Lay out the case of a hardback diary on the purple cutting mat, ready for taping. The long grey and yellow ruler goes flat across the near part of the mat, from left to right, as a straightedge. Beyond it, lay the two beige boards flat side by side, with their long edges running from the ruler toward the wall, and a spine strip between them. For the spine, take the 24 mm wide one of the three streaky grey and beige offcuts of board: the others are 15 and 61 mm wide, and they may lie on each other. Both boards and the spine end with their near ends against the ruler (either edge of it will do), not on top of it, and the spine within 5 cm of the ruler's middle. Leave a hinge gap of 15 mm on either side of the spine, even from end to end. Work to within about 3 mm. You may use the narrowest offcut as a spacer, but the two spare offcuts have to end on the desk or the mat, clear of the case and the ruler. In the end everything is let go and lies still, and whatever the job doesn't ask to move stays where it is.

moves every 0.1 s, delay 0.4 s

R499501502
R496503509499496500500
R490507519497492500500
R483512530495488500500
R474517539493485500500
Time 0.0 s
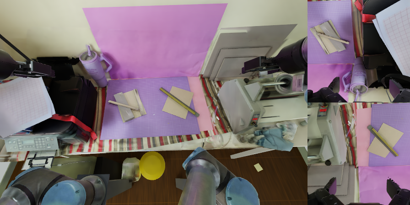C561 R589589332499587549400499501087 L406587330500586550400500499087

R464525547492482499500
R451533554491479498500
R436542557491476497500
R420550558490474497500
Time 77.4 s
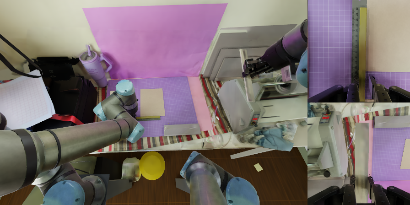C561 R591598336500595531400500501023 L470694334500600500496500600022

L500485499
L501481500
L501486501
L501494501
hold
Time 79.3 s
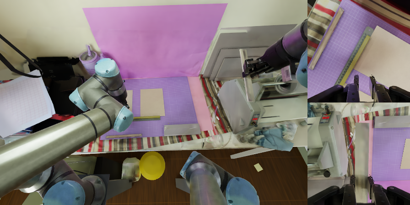C561 R591598336500595531400500501023 L457660340501600506440495580022

L462446487503466496500
L465452484503469496500
L468459484503474496500
L474467485503478497500
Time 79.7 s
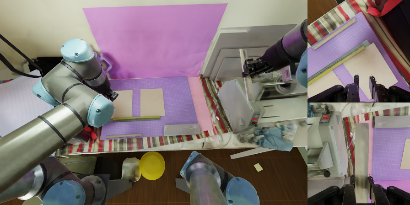C561 R591598336500595531400500501023 L444638338501599513410496543022

L480475488502484498500
L488485492501490499500
L494493496501496499500
L498498499
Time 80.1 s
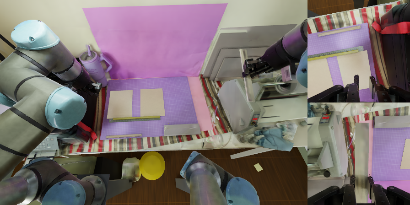C561 R591598336500595531400500501023 L432622333501599516400499509022

hold
hold
hold
R498502504
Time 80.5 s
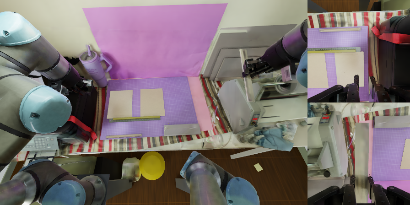C561 R591598336500595531400500501023 L429618331501598518400501501022

R492508516498499502490
R481518533496499503490
R466529550494499504490
R449541561493499504490
R429554568492499504490
R408569569490499504490
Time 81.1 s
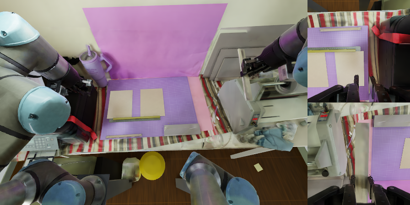C561 R588601341498596529400498500023 L429618331501598518400501500022

R386582562489499502490
R422556536493499501490
R411563525494499499490
R395575516494499498490
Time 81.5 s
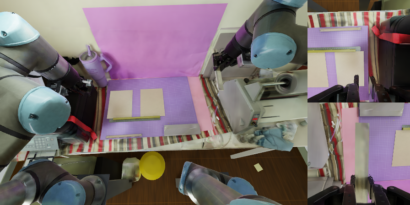C561 R565619365493598520400493499023 L429618331501598518400501500022

R405568512494499498490
R408568498495499498490
R403575486495499497490
R413567486496499497490
